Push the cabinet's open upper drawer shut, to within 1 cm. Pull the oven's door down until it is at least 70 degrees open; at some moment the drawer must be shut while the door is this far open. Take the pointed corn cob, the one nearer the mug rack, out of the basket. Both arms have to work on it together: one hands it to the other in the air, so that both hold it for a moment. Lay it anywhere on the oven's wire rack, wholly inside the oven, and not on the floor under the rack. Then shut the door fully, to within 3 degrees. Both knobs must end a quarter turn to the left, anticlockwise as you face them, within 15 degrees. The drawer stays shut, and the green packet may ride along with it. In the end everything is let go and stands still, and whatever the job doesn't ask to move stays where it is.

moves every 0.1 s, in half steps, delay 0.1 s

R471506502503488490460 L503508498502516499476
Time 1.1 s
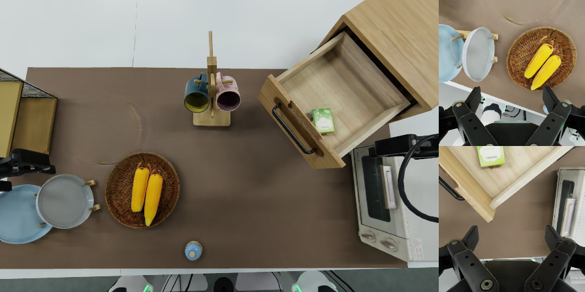C581 R588593260501600498600499495087e598551146 L395606249499599485592506538088e402553142

R442514503507474482460 L509516496503532498476
R445514504507474482460 L509518496503532498477
R437516502508468477460 L512522493503538498492
R437516502508464474460 L513524490506544498500
R455512504509472478460 L510518490506536498500
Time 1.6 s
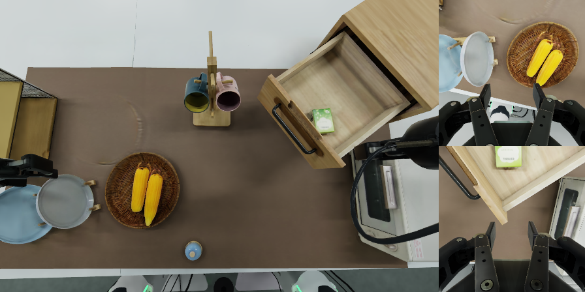C581 R578596260509600501599491508040e596551145 L396608249499599485597504523064e402553141

R447514502509468476466 L509520486507540500500
R441516504511464474481 L510522483507546500500
R455512504507470480493 L508518484507538500500
R444512502508468477500 L510522483507542500500
R441512504508464474500 L508524484507546500500
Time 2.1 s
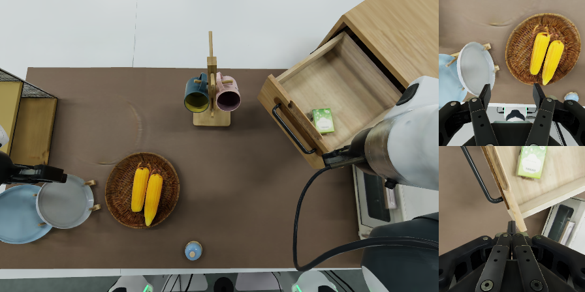C581 R565599261521597509594477526000e593551144 L398612249499599487600501500064e403553139

R455510506509470478500 L506520485506538501500
R444518509508468477500 L506520485506540501500
R440524513509466476500 L506522485507544500500
R451522514507470480500 L505518486507538500500
R452540516506472481500 L505520484507538500500
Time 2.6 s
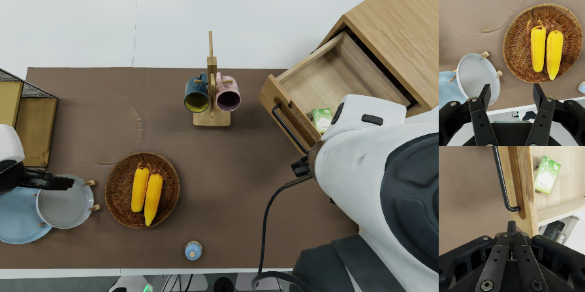C581 R554602261532593518584464541000e590551144 L400616248498599490597499476064e403552135

R457554520505476484500 L505518484507538500500
R460564523505476484500 L506520485507540500500
R469576526505482486500 L506520485507542500500
R480584527503488490500 L506522485507542500500
R489582528502494493500 L504522485507542500500
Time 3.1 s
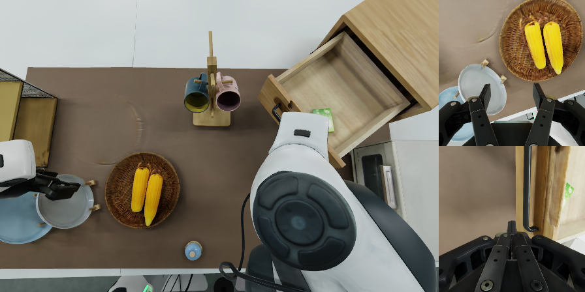C581 R545613264536590525574456551000e587552147 L402619247498600492589498455064e403552132

R514572539 L505524484507546500500
R537560550 L507526482507550500500
R541538544 L505520484507540500500
R557518550 L505520484506542498500
R567502552 L506522485506546498500
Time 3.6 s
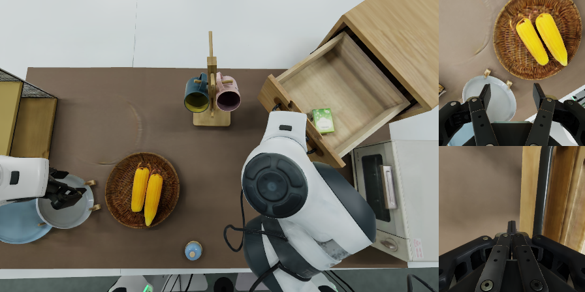C581 R547626270538589526572455552000e586554152 L404623245498600495575498434064e403552129

R556496541 L505518486506538498500
R564494545 L505520486506538498500
R574494552 L506518485506538498500
R582494559 L508518487506538498500
R592494566 L509518486506540498500
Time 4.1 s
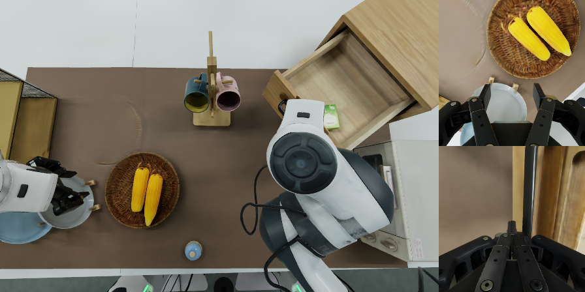C581 R556627277537589526573455551000e587554154 L406626244499600496557498418064e403552127

R597492570 L509520486506540498500
R596490571 L509520486506540498500
R595488574 L509520486506540498500
R595488576 L511520484506542498500
R594488575 L511520484506542498500
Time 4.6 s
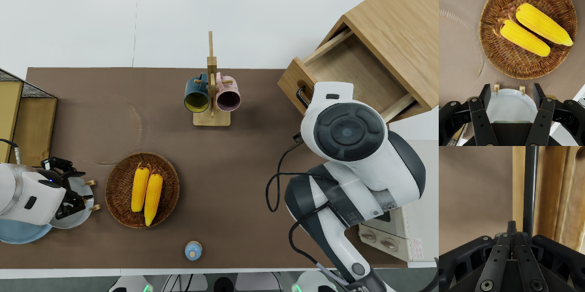C581 R571628286537589526573454551000e590555157 L408630244500600498537498407064e402552125

R594488575 L511520484504542499500
R595488576 L509520486503542498500
R592488576 L509520486503540498500
R592488576 L508520487504542499500
R593490578 L509520486504542499500
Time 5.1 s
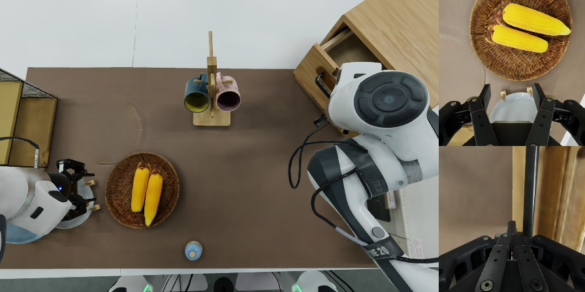C581 R586628297538589526572454551000e592557163 L409633242500600498513498401064e402552124

R591490574 L509520486504540499500
R591490574 L511522484504546499500
R588490574 L511524484503552500500
R580490570 L512528483503558500500
R575490566 L512528483503560500500
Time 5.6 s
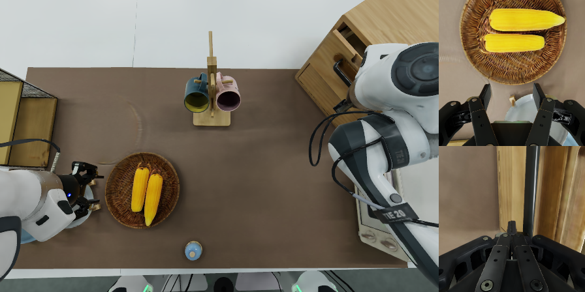C581 R600628306539588526572453551000e594561170 L412638241501600498486498401064e401552124

R554490552 L511530484504560502500
R534490539 L511530484506560501500
R518488527 L511528484506560501500
R508488521 L510528483506560501500
R510486517 L510528483504560502500
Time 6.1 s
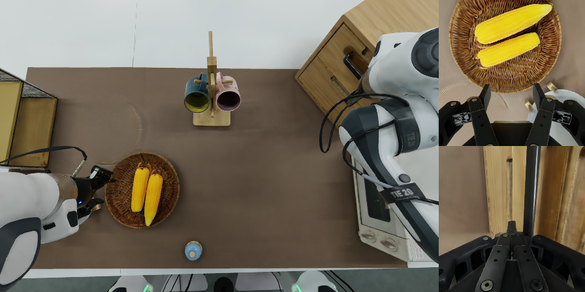C581 R607628312538589526572454552000e596564175 L415643239501600498452499412064e400552124

R512486513 L510528483504560502500
R514486512 L511528484504562502500
R514486509 L511528484503562500500
R514486509 L506520488503544500500
R514486509 L504518489506540501500
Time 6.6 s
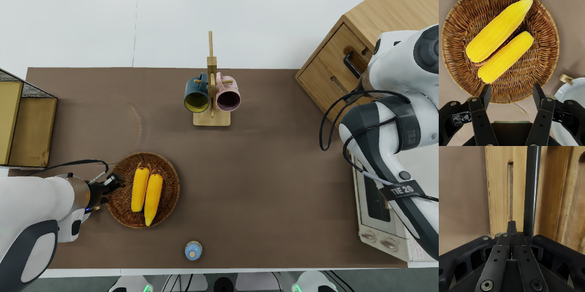C581 R606628313537589526572455552000e596565176 L418648237501600498424499435064e399552124

R514486509 L503516490506538501500
R514486509 L504516489506540501500
R514486509 L504516489504538502500
R514486509 L504516489504538502500
R514486509 L504516489504538502500
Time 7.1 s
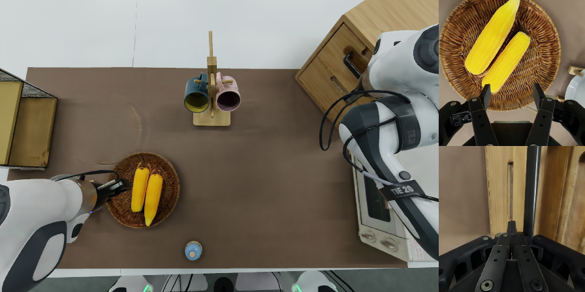C581 R606628313537589526572455552000e596565176 L419652236501600498412500453064e399552124

R514486509 L503512490503532500500
R514486509 L500508493503522500500
R514486509 L496504495506514501500
R514486509 L498502497506508501500
R514486509 L498500497506506501500
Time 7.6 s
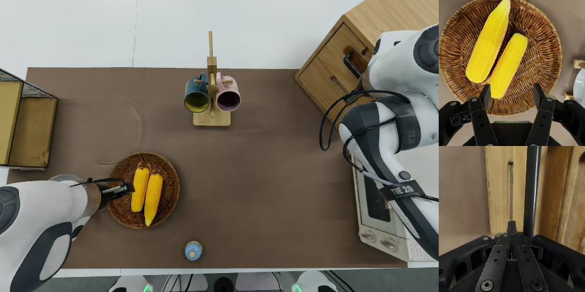C581 R606628313537589526572455552000e596565176 L420654236501600498406500465064e398552124

R514486509 L498498494
R514486509 L498498494
R514486509 L498498497
R514486509
R514486509
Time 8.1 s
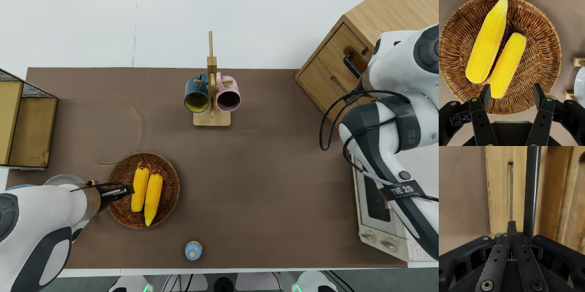C581 R606628313537589526572455552000e596565176 L420654235500600500405500468064e397552122

R514486509
R514486509
R514486509
R491482492 L515516496498510501500
R466478475 L529530488498520501500
R443476458 L541542482498530501500
R436478428499496498500 L549550478498534501500
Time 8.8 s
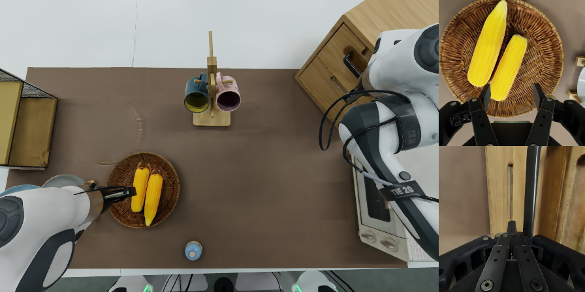C581 R605627313537589527572454553000e595564175 L422655234500600500404500473064e397552122

R440486400494492499500 L550554477498536501500
R452496383490492500500 L547552480498534501500
R483504370484484502500 L547556480498534501500e496500525
R507510362481476504500 L548560481500536500500e496500531
R520514370479474506500 L542556483500532500500
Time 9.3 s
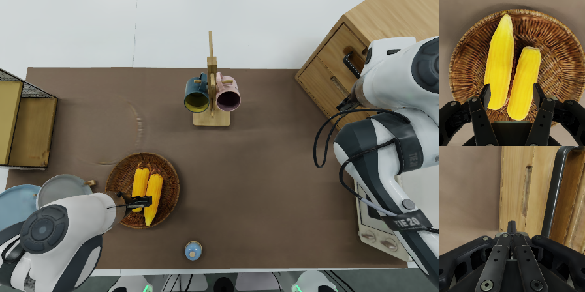C581 R597623304535590527568456559000e594559167 L431664229500600500400500495064e397552124

R530516370480470507500 L529558488498524501500
R532518373480468507500 L516560495498516501500
R528520384483470508500 L508554501498510501500
R528520381483468508500 L502556503
R530522380483466508500 L499554506e510500543
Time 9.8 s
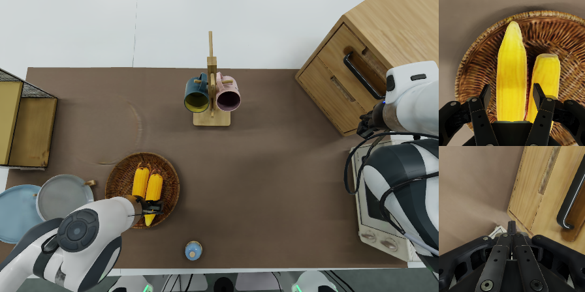C581 R604623288527594522557466575000e598553154 L436674226500600500400500509064e397552128

R528522387485470506500 L499548506e506502541
R528522384483468508500 L499542506
R528522381483466508500 L499534506
R526522388483470508500 L499528506
R528520384480470507500 L498518507
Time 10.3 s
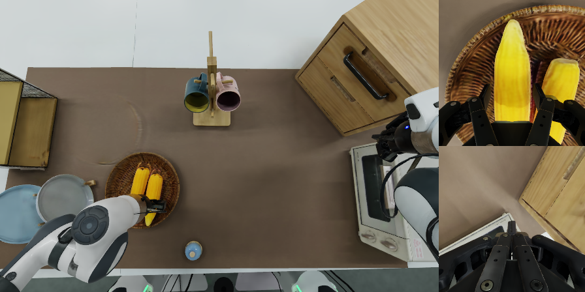C581 R612624274520596517541476588000e600550142 L436682226501600500401501511064e398552133

R529522378480468507500 L498512507
R522520383480470507500 L498506507
R524522379480470507500 L498504507500496500460
R526522375479468508500 L498504507500496500460e492502513
R522522383479472508500 L498504507500496500460e490502513
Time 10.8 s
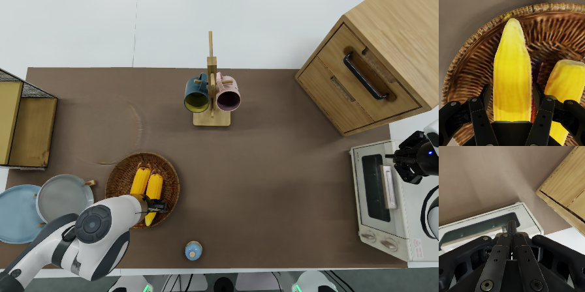C581 R620625260515598511523486596000e602549133 L436683226500600500401500511056e399552135

R525526384479472508500 L499504506498496501460
R528532384479470508500 L501502502500496503460
R521534394482474509500 L501500502500496503460
R522556413486480508500 L501500502500498503460
R521574432489488506500
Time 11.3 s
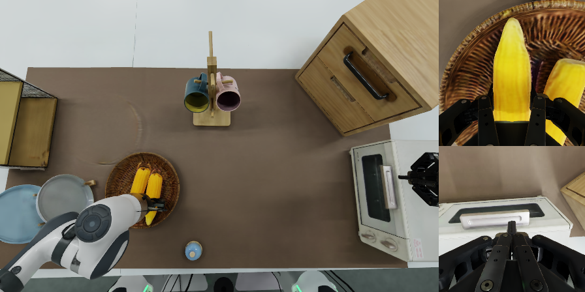C581 R628627246511599503506497600000e603549126 L436684227500600500400500510046e397552136

R512582446494494505500 L500470500
R506580461 L498440501e452504476
R499566468 L498430501e442506473
R492556473 L499408498
R489552476 L500396493
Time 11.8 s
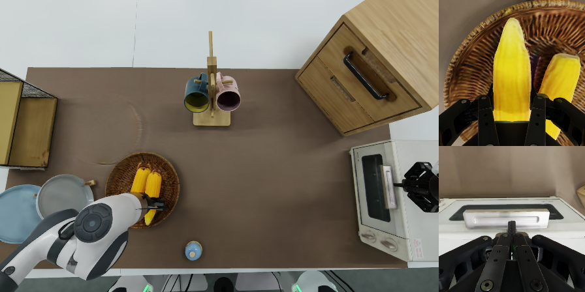C581 R633636241509600500502500600000e604549125 L436679228498600500400498509046e395553135

R489546476 L498406491
R490538477 L504402495499492496490
R490530477 L509398496499482496490e449510468
R490524477 L510410497499482498490e458510477
R490522477 L518416501500474500490
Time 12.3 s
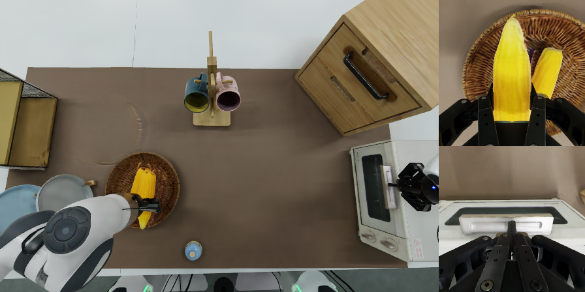C581 R632640241509600500502500600000e604549125 L437664229500600500400500503046e387554129

R492520476 L521424504499466498490
R492518479 L523432508499458498490
R500500500 L500500500500500500490
L500500500500500500490
L495508496
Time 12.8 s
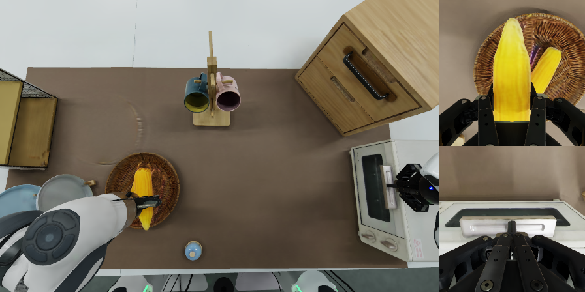C581 R632641241509600500502500600000e604549125 L440655230499600501401499487046e385554129

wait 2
L498496501
L498496501
R499506498 L498496501
R500510500 L498496501
R499516498 L498496501
R499520498
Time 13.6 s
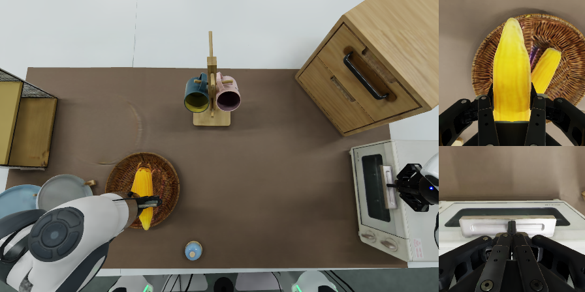C581 R632641241509600500502500600000e604549125 L440656230499600500401499487046e386554129

R499524498
R500500500 L502498496
L502500496
L504500495
L502502496
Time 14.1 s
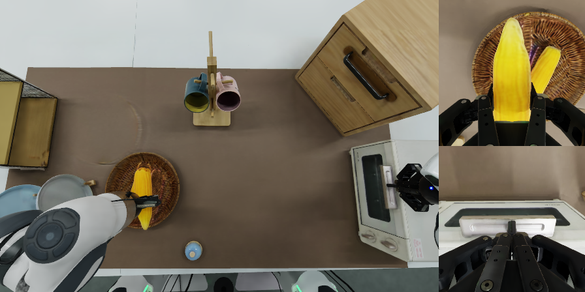C581 R632641241509600500502500600000e604549125 L439655231499600501401499488046e385554129

L502502496
L502504496
L500502497
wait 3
R490502500
R483502500
R480508500499498498500
R477514500
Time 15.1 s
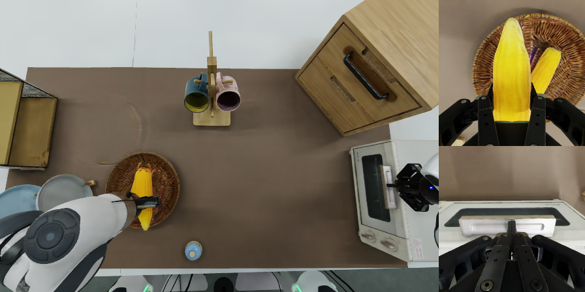C581 R632641241509600500502500600000e604549126 L439655230499600501401500488046e385554128

R464516499499500488500 L506496501500484500490
R449520498499500478500 L512494503500468500490
R430528497499502466500 L518490504500452500490
R418534497500502457500 L520488507501444502490
R415542496501502452500 L521486512500442503490
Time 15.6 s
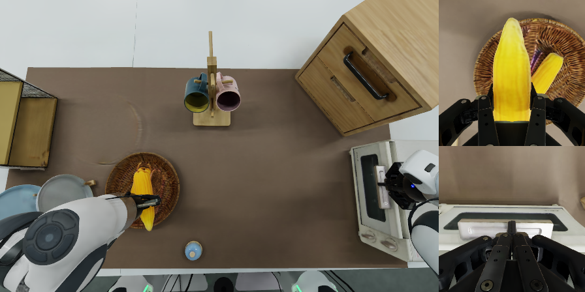C581 R625643242517598498500502600000e603549127 L441655229501600500403501476046e386554128

R419548496503504450500 L521486514500440503490
R428554497503504450500 L520486517498440504490
R435558496503504450500 L519486518498438504490
R442564496503504450500 L520486517496438505490
R446566495503504450500 L519486516496438505490
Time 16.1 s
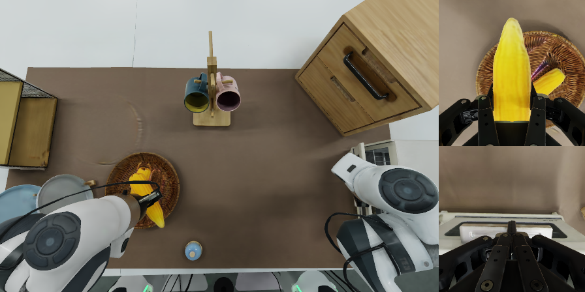C581 R609652242545589498500502600000e598549133 L445652230503600501417503444046e388553128

R453572498503502450500 L519488516495438506490
R460572500503502450500 L518488514495438506490
R469572506503502450500 L518488514495438506490
R474574509504504449500 L518486511495438506490
R481574512506504451500 L518486511495438506490
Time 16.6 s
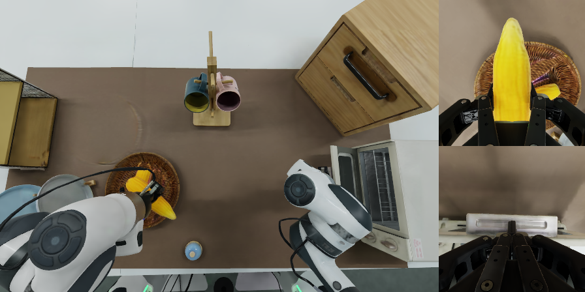C581 R599667240568574497500503600000e592552148 L449650232503600502442504419046e391553128

R487572512505502454500 L518486511493438508490
R492566513506502458500 L518486511493438508490
R496558515506502461500 L520486510492438506490
R471526514507500472500 L520486510494438505490
R446498515507500482500 L520486510494438505490
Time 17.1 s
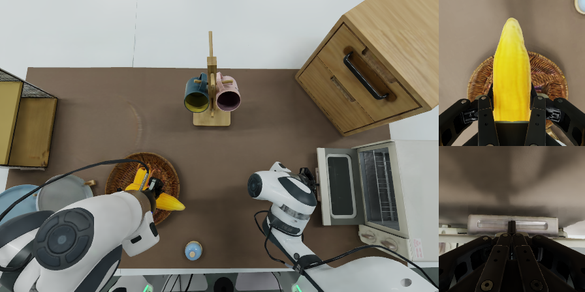C581 R597682240583555496502504600000e584560167 L453648232503600502473503404046e394553129

R422470509510488487540 L520488510494440505490
R407452500514476489540 L520488510494442505490
R427456492513478490540 L514490509495454506490
R438450484514468489540 L519492508492454506490
R448444481516462488540 L524490509491450504490
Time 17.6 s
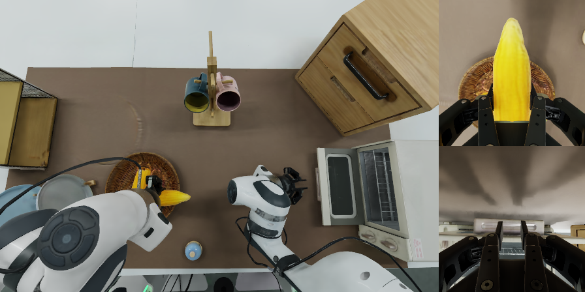C581 R583680240587550504494503600033e579563169 L456646234503600502505502400046e396552130

R451438474518454487536 L537490512490444503490
R448432467520448487523 L548490517490440503490
R444428462520446487510 L562494519487440500490
R446428461522444489500 L574496522486440498490
R450432463520446490500 L586498525485444496490
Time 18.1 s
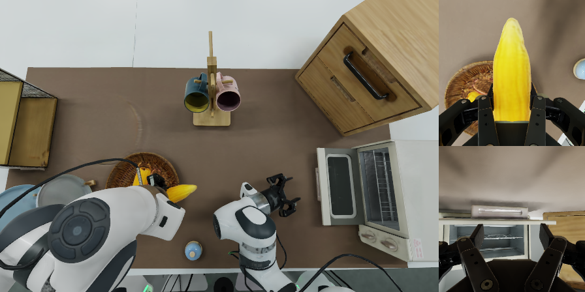C581 R571672237585543530467499595075e577559160 L463644235506600500536498407046e400552133

R452438466518448491500 L593500528482446496490
R467452472515458496500 L581502524485458496490
R469458476513460498500 L585504526484462495490
R469458478513460498500 L591504524484464495490
R467458480512460496500 L596504525482464493490
